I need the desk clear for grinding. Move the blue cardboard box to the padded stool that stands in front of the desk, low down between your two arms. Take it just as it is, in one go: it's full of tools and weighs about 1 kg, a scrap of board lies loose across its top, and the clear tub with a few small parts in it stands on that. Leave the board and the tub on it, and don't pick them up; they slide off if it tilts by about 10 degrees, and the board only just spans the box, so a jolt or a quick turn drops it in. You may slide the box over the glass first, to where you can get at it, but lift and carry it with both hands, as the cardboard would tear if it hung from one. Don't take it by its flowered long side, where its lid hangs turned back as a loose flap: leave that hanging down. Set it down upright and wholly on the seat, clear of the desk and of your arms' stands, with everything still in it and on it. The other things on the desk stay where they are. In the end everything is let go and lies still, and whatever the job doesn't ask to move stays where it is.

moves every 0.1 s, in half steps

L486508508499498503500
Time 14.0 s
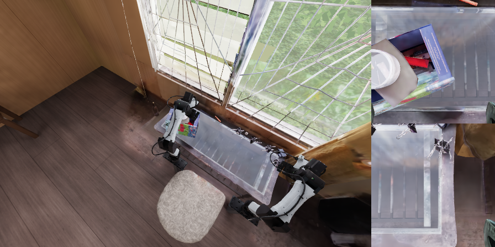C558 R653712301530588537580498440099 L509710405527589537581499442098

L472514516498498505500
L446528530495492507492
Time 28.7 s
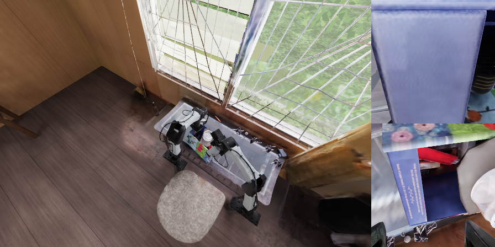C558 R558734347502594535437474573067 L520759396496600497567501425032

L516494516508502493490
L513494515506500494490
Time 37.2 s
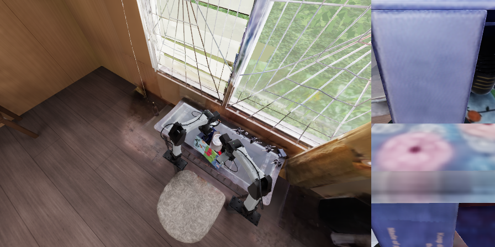C558 R579748334515598513436500576030 L537748382498600500565501424032

R530500423505510504490 L544502432501500502490
R524500420505512504490 L537502431501500502490
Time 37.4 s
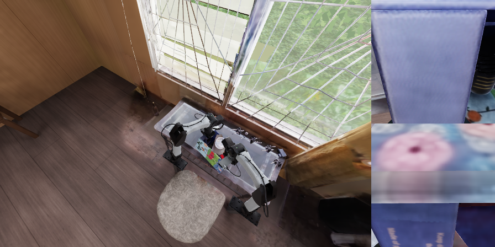C558 R582747327516598513437500577030 L541748376498600500564501423032

R513500417505514504490 L527502430503502501490
R506502414505516504490 L517502428
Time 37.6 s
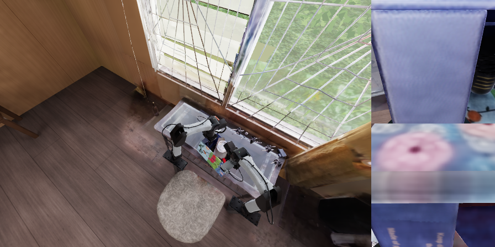C558 R584747320516598512438500579030 L544748369498600500563501422032

R495502409505518504490 L504502426503500501490
R485500408505518504490 L493502422503498501490
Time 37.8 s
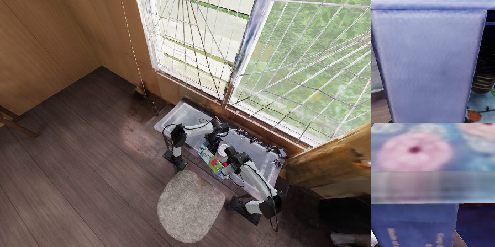C558 R585747312516598511441501581030 L546748363498600499560501420032

R473500407505516504490 L474502418
R466500407505516504490 L465502417505492502490
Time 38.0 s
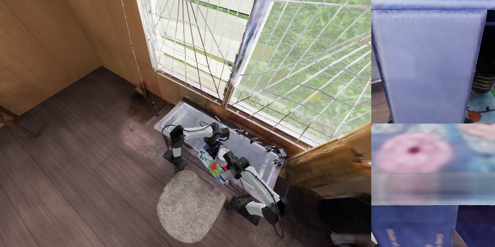C558 R583747304517598511442501581030 L545748355498600499559500419032

R455502408507516505490 L453502416505490502490
R449502409507516505490 L444504417507490501490
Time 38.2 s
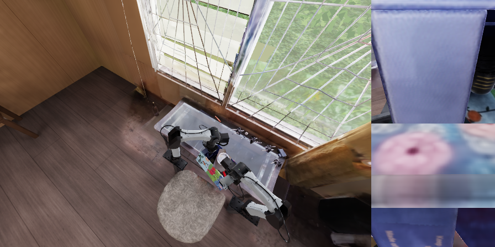C558 R579747295518598511442501582030 L541748347497600499559501419032

R442504413506516506490 L437506421506488499490
R435504417507516508490 L433506423506488499490
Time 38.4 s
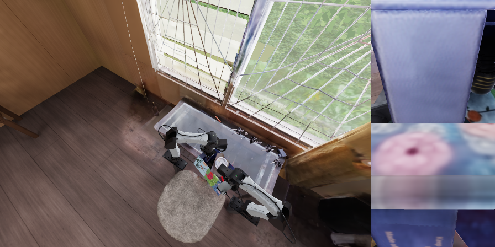C558 R574747288517598511442501581030 L536747339497600499560501420032

R433504418507516508490 L434508427506488499490
R435504417506518506490 L435510426506488499490
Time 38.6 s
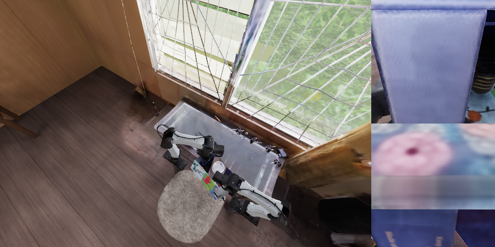C558 R569747281517598511441500581030 L530747332496600499560502420032

R438504418506518506490 L440510426507488496490
R436504419506518506490 L441510428507488496490
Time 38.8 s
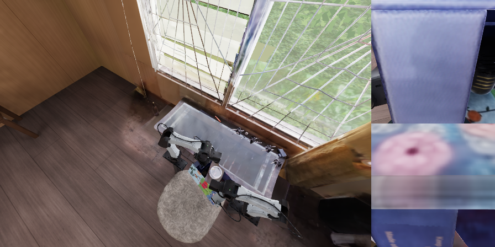C558 R564747273516598512441500581030 L525747324495600500561503420032

R432502419505516504490 L442510429506488494490
R432502419505516504490 L444512428505488493490
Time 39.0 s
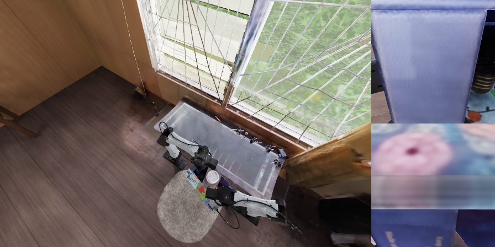C558 R558747266515598513441499580030 L519747317494600500561504421032

R430506420505516504490 L445520427504488491490
R428512421505514504490 L450524427503488489490
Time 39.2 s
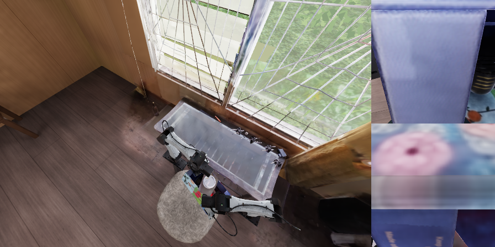C558 R552748259515598513440499580030 L513747310494600500561504421032

R426522425503512505490 L450534427502490487490
R421530430503512505490 L453542428502492487490
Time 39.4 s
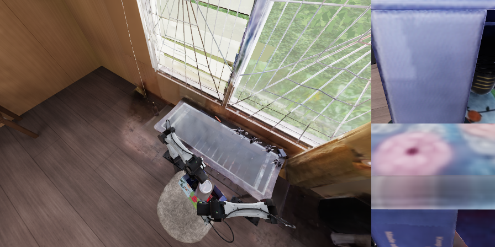C558 R546750253514598513440498580030 L506749304493600501561504421032

R425544437503510505490 L460558433499494487490
R429556444503508505490 L468570435497498483490
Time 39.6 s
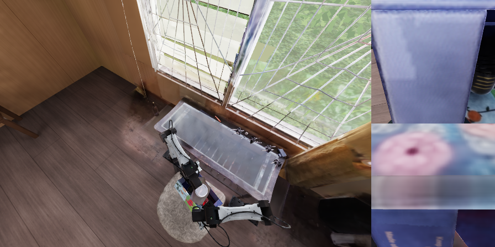C558 R539754248513598513441497580030 L500752299492600501561505421032

R446570457503508505490 L482588448496500481490
R456580467502506503490 L493596458496502481490
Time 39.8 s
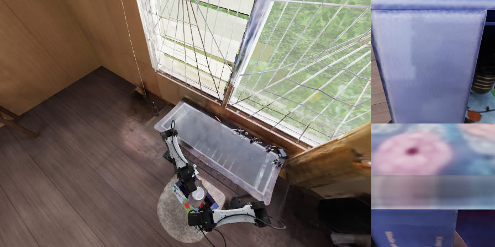C558 R535760245513598512441498581030 L496758296492600500560505420032

R476578481504504503490 L509594475499502482490
R492576491504504500490 L520590486503504480490
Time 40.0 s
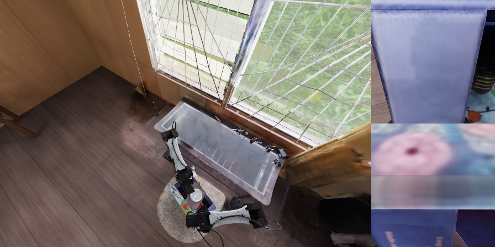C558 R533766243512599512441498581030 L494764294491600500560505420032

R503560498506504499490 L525576495503504480490
R510548501505504497490 L527566503505504481490
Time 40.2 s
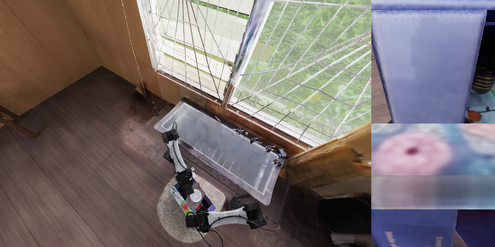C558 R533770243512599512441498581030 L494769294491600500560505420032

R514536504506504494490 L525554509506504483490
R518528504506504494490 L525546511508504482490
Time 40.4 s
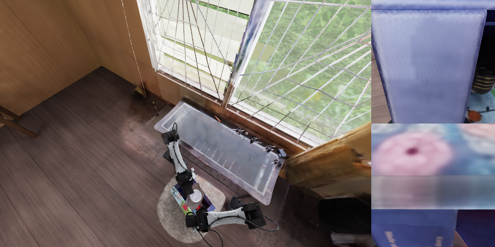C558 R533773243512599512441498581030 L494771294491600500560505420032

R518520504506504494490 L523536512508504482490
R518512504506504494490 L525530511508504482490
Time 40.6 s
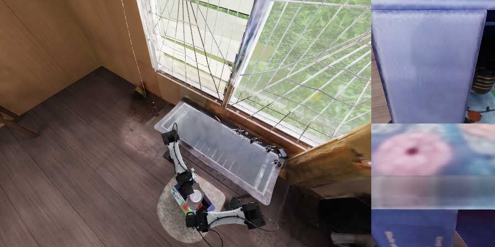C558 R533774243512599512441498581030 L494772294491600500560505421032

R516508505506504494490 L524526514509504483490
R516508505506504494490 L524524514509504483490
R516508505506504494490 L524524514509504483490
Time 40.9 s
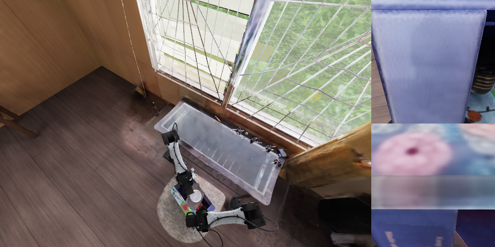C558 R533774243513598512441498581030 L494772294492600500561505421032

R516508505506504494490 L524524514509504483490
R516506505506504494490 L522522515509504483490
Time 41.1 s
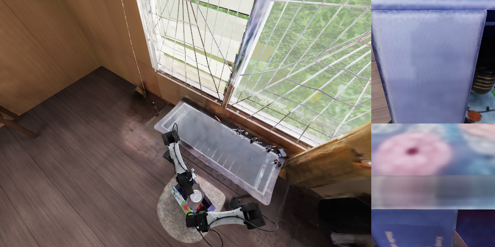C558 R534775243514598512441499580030 L495774293493600500561504421032

R512502505507504496490 L520514514507506484490
R507496505506504499490 L516508512507506487490
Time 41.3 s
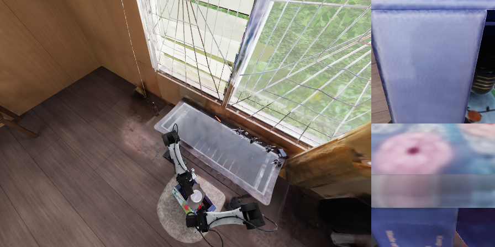C558 R534775243515598512441499580030 L495775294495600500561503420032

R505494504504504500490 L510504510506504490490
R503494505504504500490 L508502509505504493490
